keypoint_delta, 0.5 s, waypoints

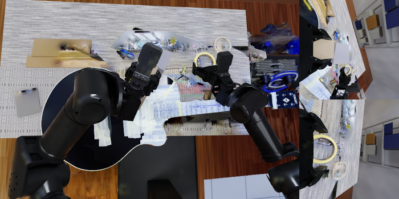R 324 855 287, -12 63 77, 99 0 15, 107. L 51 655 183, 26 77 58, 91 0 -40, 61. Camera 869, 9 99 13, 100 -9 0

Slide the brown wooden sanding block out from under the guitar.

R499444470541497510462497495 L535496509490500501532500491
